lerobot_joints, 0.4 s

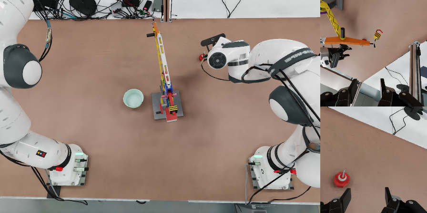R joints 74 24 -48 -127 -70 164 82, 589 -283 148, 68 -23 -70, 11 -91 40, 64. L joints -20 21 7 -72 -43 108 -130, 677 201 501, 13 -66 -74, 85 46 -27, 44. Camera -124 9 1060, 38 3 -93, 2 -100 -3
{"right_j1.pos": 73.8, "right_j2.pos": 24.1, "right_j3.pos": -48.4, "right_j4.pos": -127.4, "right_j5.pos": -69.8, "right_j6.pos": 163.5, "right_j7.pos": 82.5, "right_grip.pos": 72, "left_j1.pos": -20.2, "left_j2.pos": 20.6, "left_j3.pos": 6.8, "left_j4.pos": -72.2, "left_j5.pos": -43.1, "left_j6.pos": 107.5, "left_j7.pos": -129.7, "left_grip.pos": 49}

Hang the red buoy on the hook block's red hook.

{"right_j1.pos": 80.1, "right_j2.pos": 35.4, "right_j3.pos": -55.9, "right_j4.pos": -122.9, "right_j5.pos": -105.3, "right_j6.pos": 170.1, "right_j7.pos": 131.4, "right_grip.pos": 72, "left_j1.pos": -20.2, "left_j2.pos": 20.6, "left_j3.pos": 6.8, "left_j4.pos": -72.2, "left_j5.pos": -43.1, "left_j6.pos": 107.5, "left_j7.pos": -129.7, "left_grip.pos": 50}
